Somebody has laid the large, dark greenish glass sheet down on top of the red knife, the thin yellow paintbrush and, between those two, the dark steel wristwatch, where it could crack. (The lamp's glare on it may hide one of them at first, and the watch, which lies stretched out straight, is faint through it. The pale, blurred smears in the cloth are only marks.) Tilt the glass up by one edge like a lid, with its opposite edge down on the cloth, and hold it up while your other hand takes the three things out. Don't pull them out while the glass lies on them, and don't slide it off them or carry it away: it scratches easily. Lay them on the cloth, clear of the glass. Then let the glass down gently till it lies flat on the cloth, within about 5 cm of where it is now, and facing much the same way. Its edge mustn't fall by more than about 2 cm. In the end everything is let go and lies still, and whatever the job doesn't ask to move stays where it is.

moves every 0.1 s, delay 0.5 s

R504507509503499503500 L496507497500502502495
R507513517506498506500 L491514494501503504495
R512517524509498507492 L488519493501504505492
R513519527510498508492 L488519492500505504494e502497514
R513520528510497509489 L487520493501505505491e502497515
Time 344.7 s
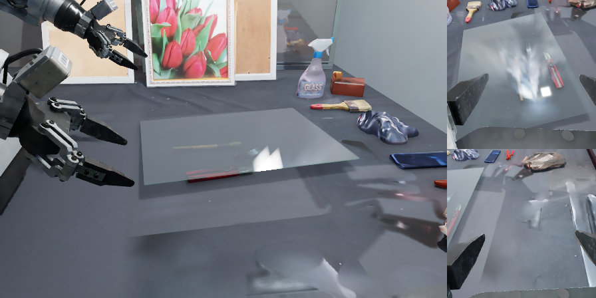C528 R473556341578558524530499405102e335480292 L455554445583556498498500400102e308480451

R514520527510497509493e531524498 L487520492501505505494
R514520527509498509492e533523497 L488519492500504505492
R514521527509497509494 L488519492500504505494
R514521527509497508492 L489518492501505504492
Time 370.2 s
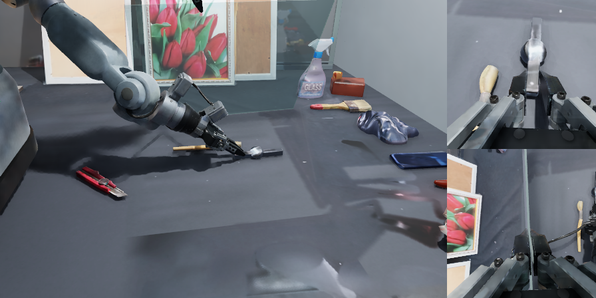C528 R487529467528583548520544413003e471472340 L510611445579560517522499402016e386512463

L469472499500503500490
L466479496499507500490
L477490498499506500490
L476496498499507500490
L470497497500510500490
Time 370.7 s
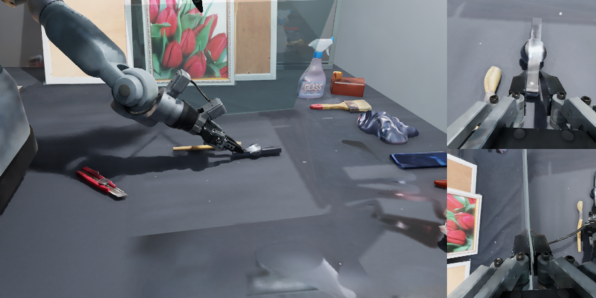C528 R487529467528583548520544413003e471472340 L508607445578559517521500402016e383511465

L460502502501511501490
L461502499500511500490e474483520
L462500498499511500490e475482519
L461501501499510501490
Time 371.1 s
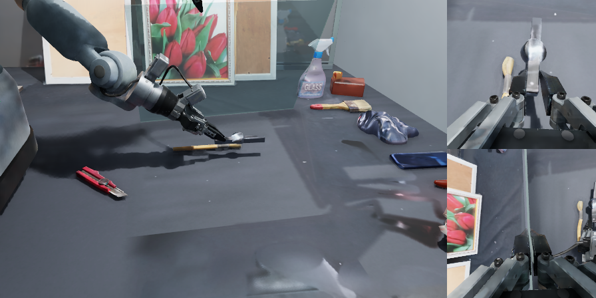C528 R487529467528583548520544413003e471472340 L498600445580559511514500401016e372507475

L463500503500511500490
L462500500500511500490
L460501500500511501490
L461501499500511501490
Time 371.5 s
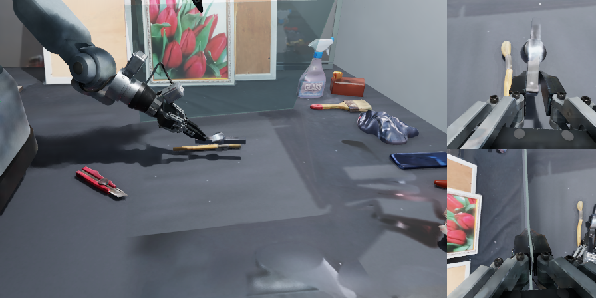C528 R487529467528583548520544413003e471472340 L484600445581559499498500400016e364500484

L461501500500511500490
L461501499500511500490
L460502501500511501490
L461502502500511501490
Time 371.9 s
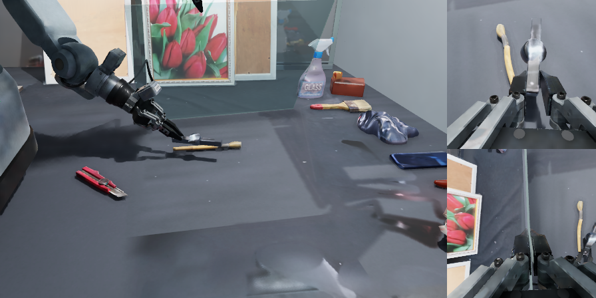C528 R487529467528583548520544413003e471472340 L470600446579559486483500401016e358492492

L461502502500511501490e489484508
L460503502500511501490e489485507
L461502504500510501490
L461502505501510501490
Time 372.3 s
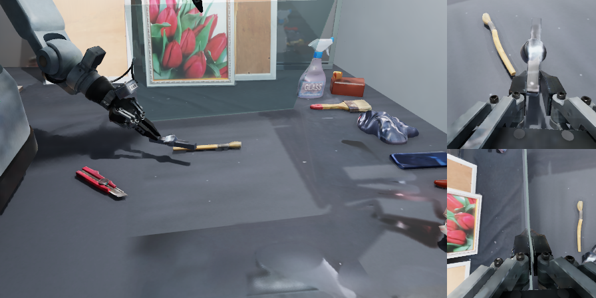C528 R487529467528583548520544413003e471472340 L456600445576559473467500406016e354484499

L460503502501511501490
L460504502500511501490
L465508503500510501490
L470512504501507501490
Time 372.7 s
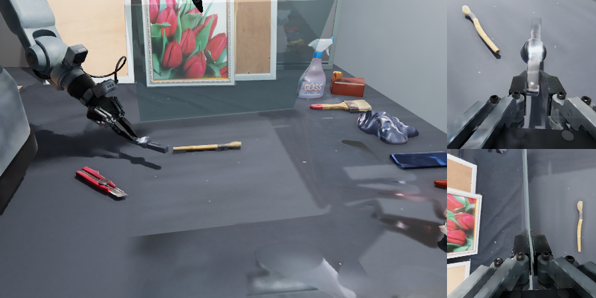C528 R487529467528583548520544413003e471472340 L443600445571559462454499411016e351479502

L477512503500505500490e492505494
L483513501e491508491
L490513504
L493511503
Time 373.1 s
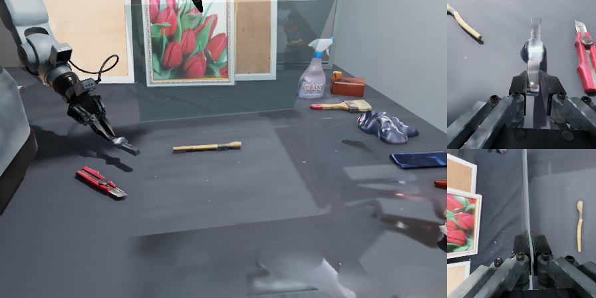C528 R487529467528583548520544413003e471472340 L427600445564559451439500421016e350474505

L494509502
L495507501
L496507501
L496506501e493505493
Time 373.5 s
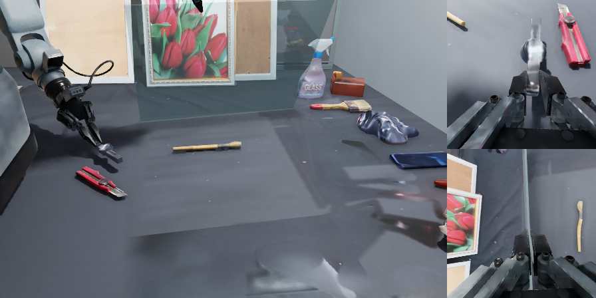C528 R487529467528583548520544413003e471472340 L419605446560559446434499425016e349475503

L498505501e492504493
L499504502
L499502502501500500522
L498500501500500500522
